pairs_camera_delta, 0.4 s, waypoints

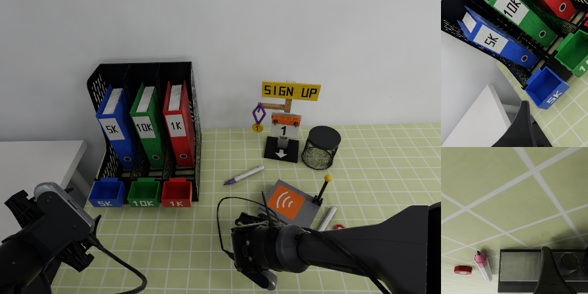R 130 197 585, 38 19 91, -81 -41 42, 32. L -245 106 433, 3 -26 96, 62 76 19, 59. Camera 591, -5 -67 -74

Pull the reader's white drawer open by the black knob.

R: position x=+2 y=-1 z=+1 rotation rx=+0.2 ry=+0.4 rz=+0.6 grip=+1 | L: position x=+0 y=+0 z=+0 rotation rx=-0.1 ry=+0.0 rz=+0.1 grip=-1
